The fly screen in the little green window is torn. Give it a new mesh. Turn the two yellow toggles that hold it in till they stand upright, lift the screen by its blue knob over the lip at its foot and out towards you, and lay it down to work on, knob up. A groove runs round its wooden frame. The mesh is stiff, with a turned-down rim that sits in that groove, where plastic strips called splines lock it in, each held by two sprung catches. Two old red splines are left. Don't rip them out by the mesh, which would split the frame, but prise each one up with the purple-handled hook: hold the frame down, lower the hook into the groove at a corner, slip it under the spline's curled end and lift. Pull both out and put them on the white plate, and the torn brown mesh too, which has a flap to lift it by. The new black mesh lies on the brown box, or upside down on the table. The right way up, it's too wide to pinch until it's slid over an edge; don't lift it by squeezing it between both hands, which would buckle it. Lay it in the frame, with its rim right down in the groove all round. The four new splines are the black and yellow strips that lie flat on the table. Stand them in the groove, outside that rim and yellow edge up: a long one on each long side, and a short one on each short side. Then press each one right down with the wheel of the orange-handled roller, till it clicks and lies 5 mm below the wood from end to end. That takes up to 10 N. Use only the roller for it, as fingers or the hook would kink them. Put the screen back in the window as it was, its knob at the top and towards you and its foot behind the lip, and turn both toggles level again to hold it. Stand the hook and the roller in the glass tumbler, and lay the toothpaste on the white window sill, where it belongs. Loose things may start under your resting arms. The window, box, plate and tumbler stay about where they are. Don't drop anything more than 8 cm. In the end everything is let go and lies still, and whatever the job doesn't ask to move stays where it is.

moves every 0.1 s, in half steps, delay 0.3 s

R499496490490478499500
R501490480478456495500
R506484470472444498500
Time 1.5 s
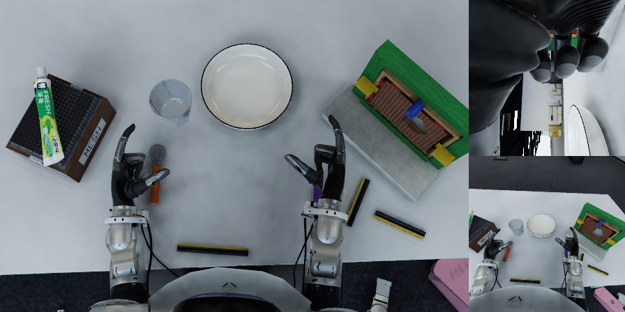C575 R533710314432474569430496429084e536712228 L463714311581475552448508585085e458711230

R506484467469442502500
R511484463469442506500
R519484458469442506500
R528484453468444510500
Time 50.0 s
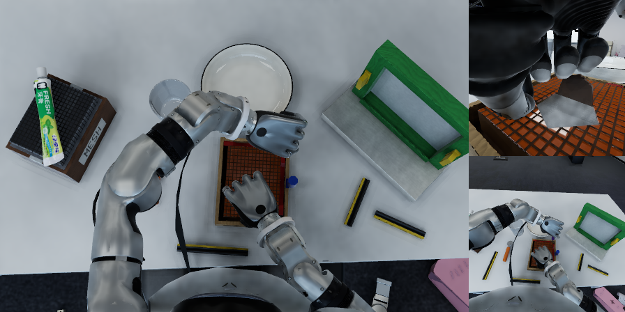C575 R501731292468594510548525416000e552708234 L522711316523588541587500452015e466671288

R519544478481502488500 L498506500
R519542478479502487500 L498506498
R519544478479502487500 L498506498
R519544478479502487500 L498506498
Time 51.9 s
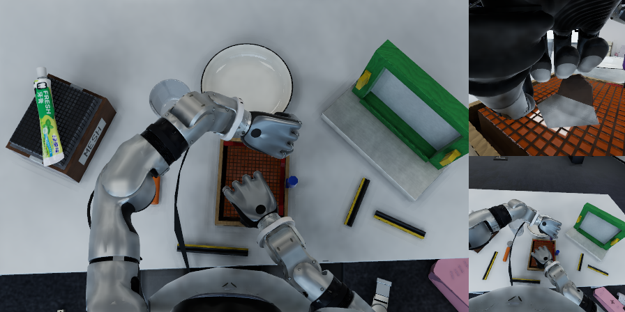C575 R501731292468594510548525416000e552708234 L520711316523588541587500451015e463670288

R521544480481502488500 L492462503
R521542478480502485500 L494458503
R521542478480502485500 L492462503
R521544478480502485500 L499486504
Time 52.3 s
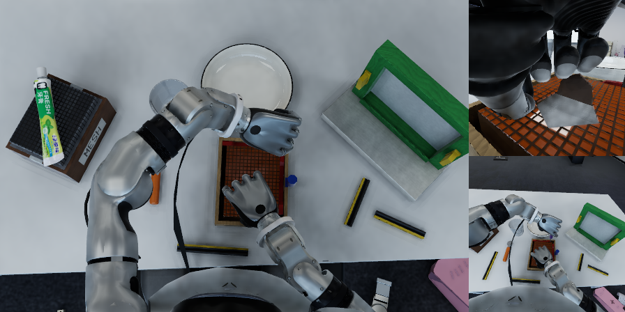C575 R501731292467594510548525416000e552708234 L519706316523588541587500451015e462668288

R519544478479502487500 L507508505
R521544478479502487500 L520512505
R521544478479502487500 L528504504
R521544478481502488500 L524474505
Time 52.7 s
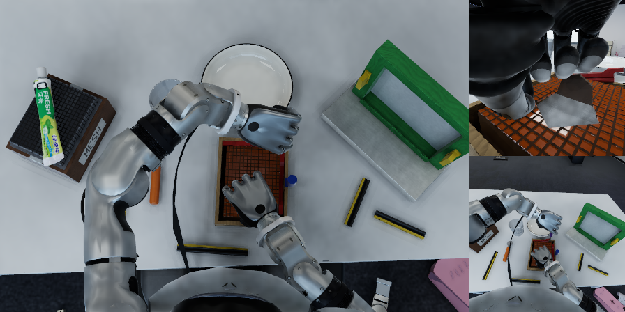C575 R501731292468594510548525416000e552708234 L519704316522589540587500451015e462667288

R521544478481502488500 L513448506
R521544478481502488500 L508452503517486492490
R521544478480502485500 L506468501530472490490
R521544478480502485500 L510476497536462484490
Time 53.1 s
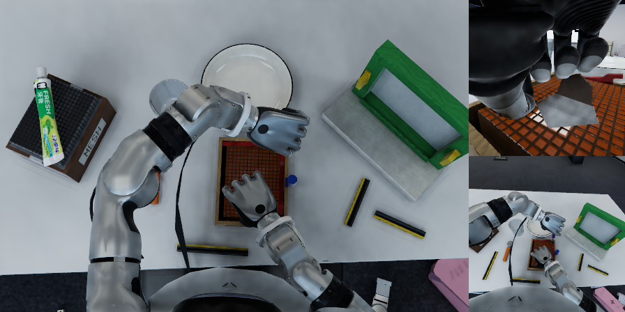C575 R501731292467594510548525416000e552708234 L522703316521588542587502451015e463668288

R521544478480502485500 L519468496537458482490
R519544478479502487500 L514468500529452479490
R519544478479502487500 L510468503525450479490
R521542478479502487500 L505472505515446480490
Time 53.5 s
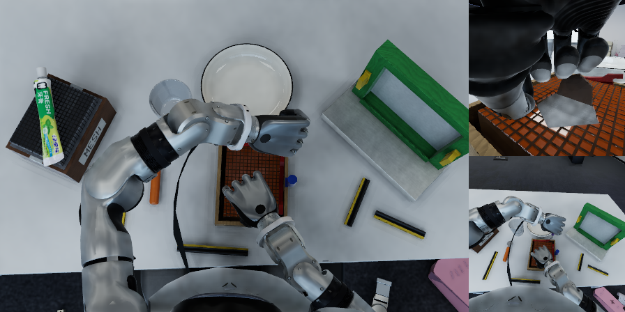C575 R501731292467594510548525416000e552708234 L522703316512579560595508471015e457673287

R521542478479502487500 L507472505509444479490
R521542478480502485500 L503476506501442480490
R521542478480502485500 L501478508494442481490
R521542478482502486500 L499480508488444482490
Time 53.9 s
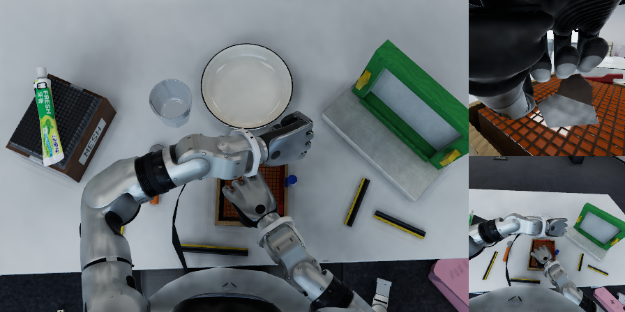C575 R501731292467594510548525416000e552708234 L524702315497573568600502503015e457682284

R521544478481502488500 L499482508484444482490
R519544478479502487500 L497486508478446485490
R519544476479502487500 L495488509470448486490
R521544478479502487500 L493492509467452488490
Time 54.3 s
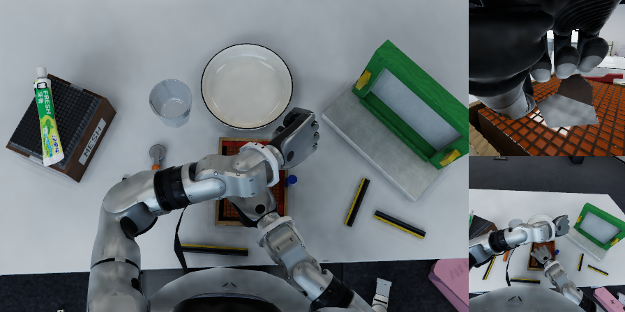C575 R501731292468594510548525416000e552708234 L525700316481578560594496535015e463687282

R521544478481502488500 L495494507465456487490
R521544478481502488500 L497514506479472491490
R521542478481502488500 L497530506491486493490
R521544478480502485500 L499522504501494496490
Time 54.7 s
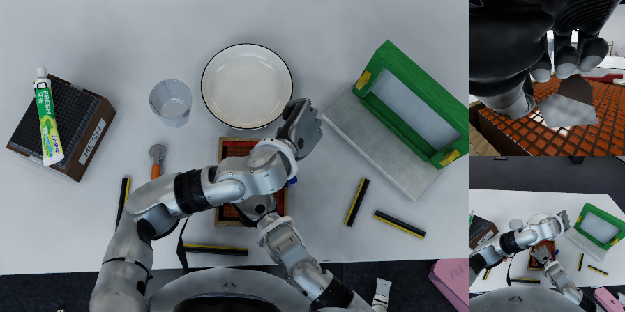C575 R501731292468594510548525416000e552708234 L525700316471588537580501561015e470688281

R521544478480502485500 L504506502
R521544478480502485500 L504494502
R519544478479502487500 L504494502
R519544476479502487500 L504494501
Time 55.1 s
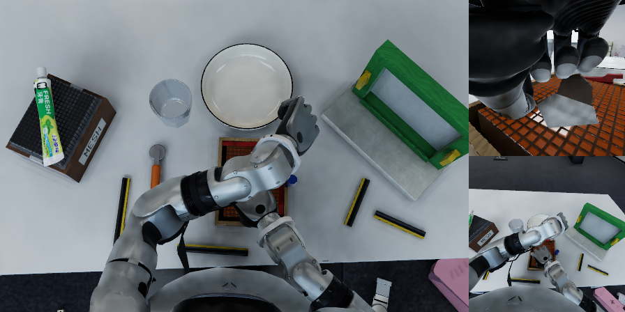C575 R501731292467594510548525416000e552708234 L524704317470590530575504566015e471689280

R521544478479502487500 L504494501
R521542478479502487500 L502494500
R521542478479502487500 L502496500
R521542478481502488500
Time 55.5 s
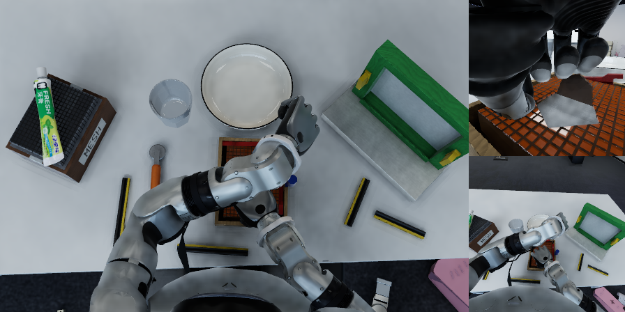C575 R501731292467594510548525416000e552708234 L524704317470590531575503566015e472689280

R519542478479502487500
R519542478479502487500
R521544478480502485500 L500504502
R521544478480502485500 L499506504498498498490
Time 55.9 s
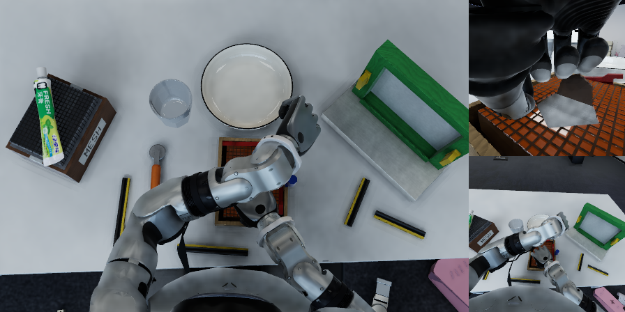C575 R501731292467594510548525416000e552708234 L524704317471590531575501566015e472689280

R521544478481502488500 L499510506
R521542478481502488500 L499512506
R519542478481502488500 L499514504
R521544478479502487500 L500514502
R521544478479502487500 L500516500
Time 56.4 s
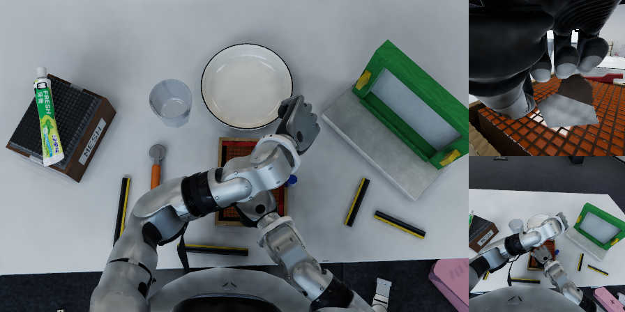C575 R501731292467594510548525416000e552708234 L524705318472591531575501566015e471690280

R521544478479502487500 L502518500
R521544478479502487500 L502516500
R521544478480502485500 L500514500
R521544478479502487500 L500516500
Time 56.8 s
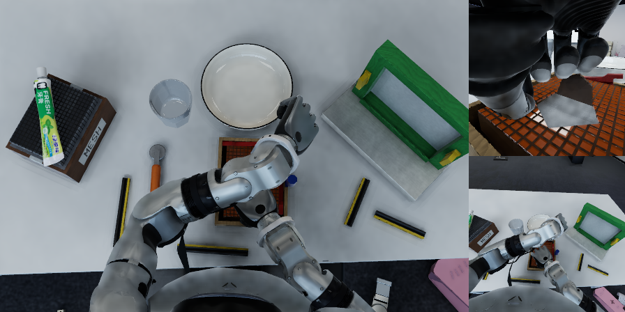C575 R501731292467594510548525416000e552708234 L524708318472591530575501566015e471691279

R521544478479502487500 L500514498
R521542478481502488500 L500516500
R521544478479502487500 L502516500
R521544478479502487500 L502514500
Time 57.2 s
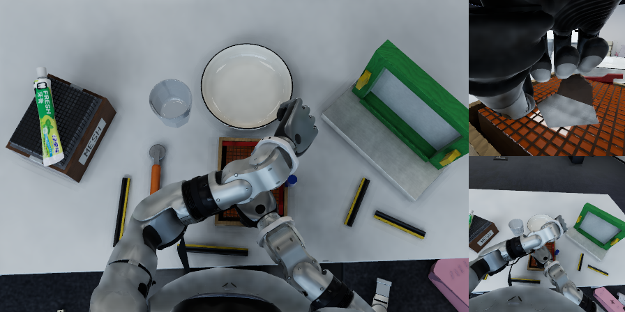C575 R501731292467594510548525416000e552708234 L524710318472591530575501567015e471692278

R521544478480502485500 L500508498
R521544478479502487500 L500504498
R521544478479502487500 L500504498
R521544478480502485500 L500504498
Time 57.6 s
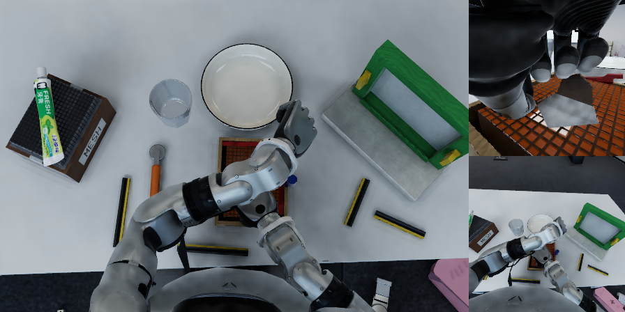C575 R501731292467594510548525416000e552708234 L524712318472591531575500567015e471692278

R521544478479502487500 L500504498
R521544478481502488500 L500504498
R521542478481502488500 L500500500
R521544478479502487500
R521544478480502485500
R521544478480502485500
R521542478480502485500 L499498496
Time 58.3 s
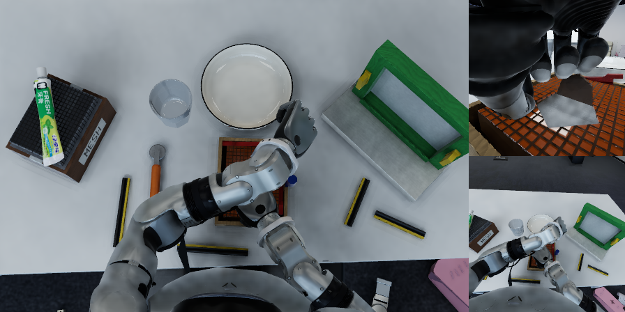C575 R501731292468594510548525416000e552708234 L525712318472591531575501566015e471693278

R521544478479502487500 L499496492500498498490
R519542478479502487500 L498496486
R521542478481502488500 L498496482
R521544478481502488500 L498486488
R521544478481502488500 L499474496
R521544478479502487500 L498468502
R521544478480502485500 L500464502
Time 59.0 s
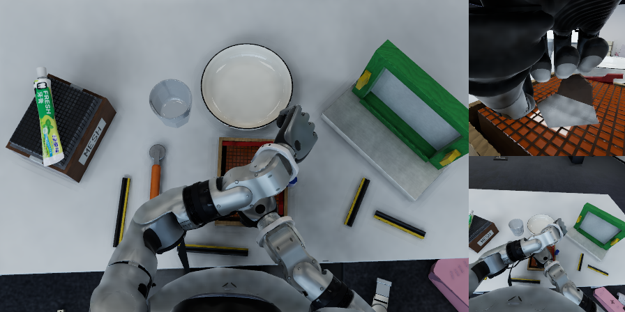C575 R501731292468594510548525416000e552708234 L525711315472591530575501567015e471693277

R521544478480502485500 L498464500
R521544478480502485500 L498462500
R521544478479502487500 L498462498
R521544478479502487500 L498464498
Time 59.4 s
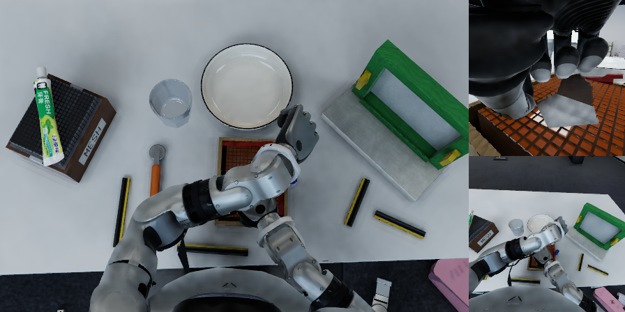C575 R501731292467594510548525416000e552708234 L524707315471591530574502567015e471692279

R521542478479502487500 L499488506
R521542478479502487500 L500514514
R521544478479502487500 L501518524
R521544478479502487500 L500510530
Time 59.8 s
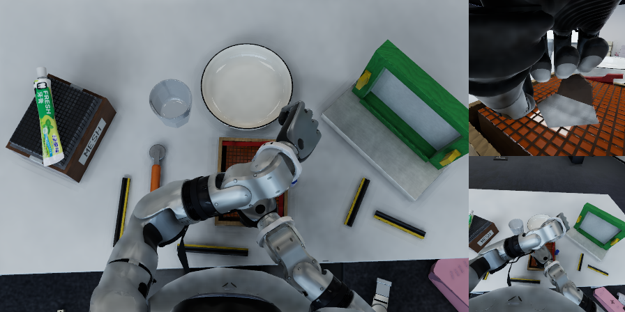C575 R501731292467594510548525416000e552708234 L524702314472591530575501567015e472690280

R519544476479502487500 L499502524
R519544476479502487500 L500474514
R521542478479502487500 L499450508
R521542478480502485500 L499456506
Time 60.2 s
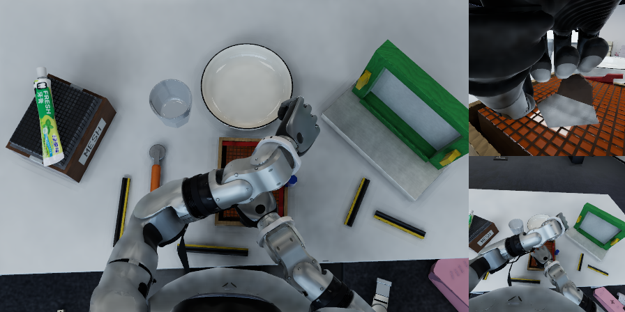C575 R501731292467594510548525416000e552708234 L524705318471591530574501567015e472689280

R521544478479502487500 L500478502
R521544478481502488500 L498492502
R521544478481502488500 L498492504
R521544478479502487500 L499492504
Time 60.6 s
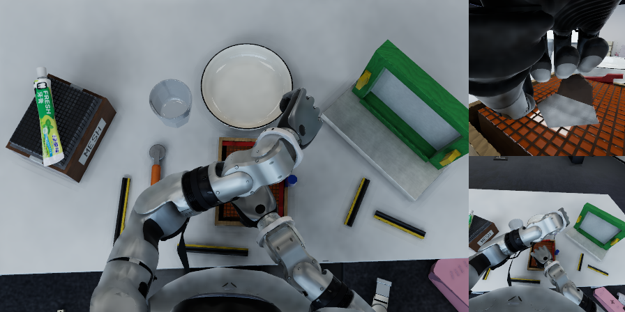C575 R501731292468594510548525416000e552708234 L525700319472591530575501567015e472687281

R521544478480502485500 L499492504
R521544478480502485500 L500494502
R521544478480502485500 L500496502
R521542478479502487500
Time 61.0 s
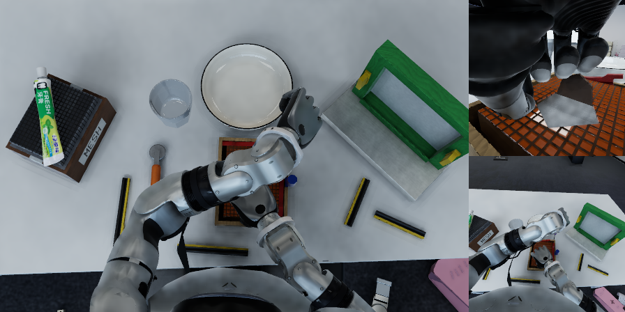C575 R501731292467594510548526416000e552708234 L525700319472591530574501567015e472687281

R521542478479502487500
R521542478479502487500
R521542478479502487500
R516528482479502487500 L479478505
R514514486479502487500 L458458511498498502490
R514492486481502488500 L428452527494482503490
R514474488485502490500 L414458539490470503490
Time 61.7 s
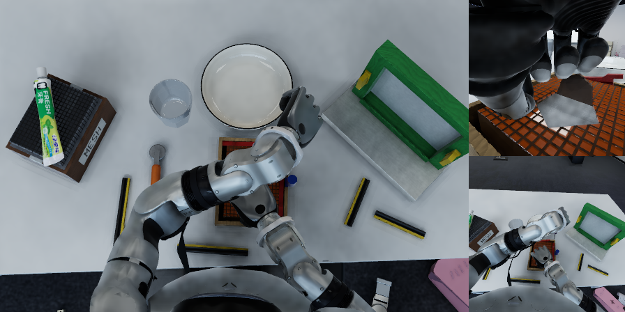C575 R501731292468594509548524416000e552708235 L524698319472591530574500567015e471686282

R511458491495492491514 L401468550488460502490
R510446501505484493506 L394472553486458500490
R516462502512462481500 L389480550484456498490
R520478503517446476500 L385482548486456496490
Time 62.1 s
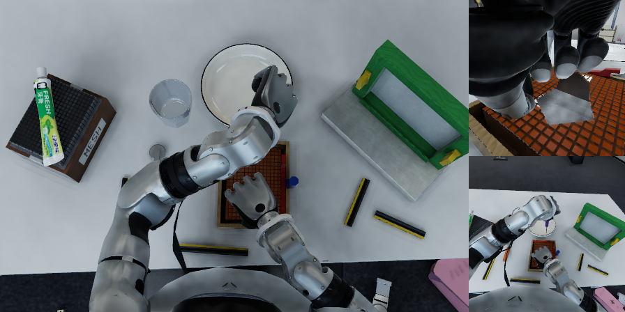C575 R503728290475597501549513414002e554707237 L509690326467592522563504578015e465682285

R528488502517434474507 L384488542487456494490
R532488500513430477508 L382490539487456492490
R547492496505430480509 L383498535487456488490
R555492493500428484508 L385504532490456487490
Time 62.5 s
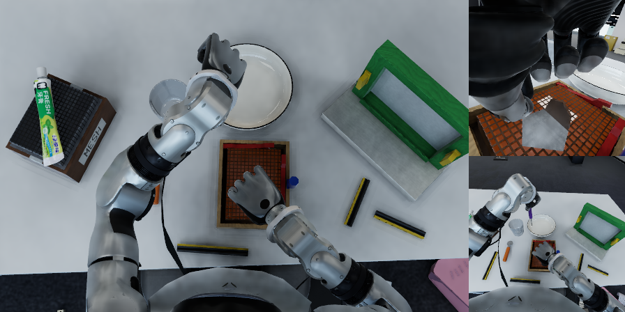C575 R507722291488599506574513434005e562700244 L489687336464593505539510591015e458677286

R572492487491428493512 L423528518493470489490
R585492483484428498510 L461552507497484494490
R560492488486456502505 L490568499
R531494494492482501500 L501568496
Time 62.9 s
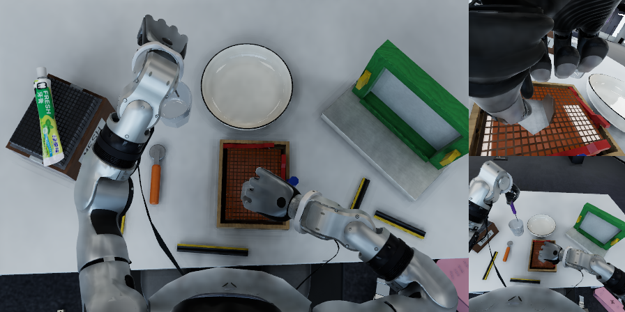C575 R517722290498600506596503474016e572687250 L470687341471595491516514598015e452676285

R510494503 L507570495
R509492511 L509572495
R508490513 L506556499
R508490515 L504540499
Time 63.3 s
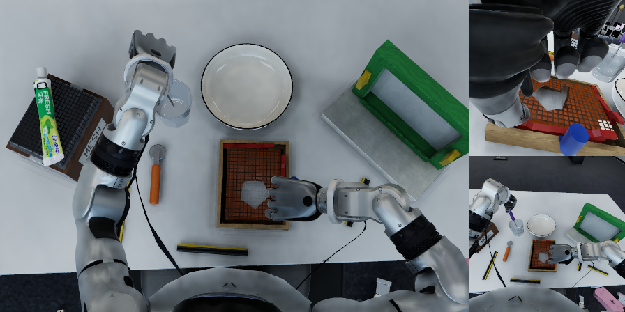C575 R523722286498600498600502495019e574680252 L469701340474596489514515598015e450683282

R505492511 L502520500
R501494506 L500510500
R499496504 L500504500
hold
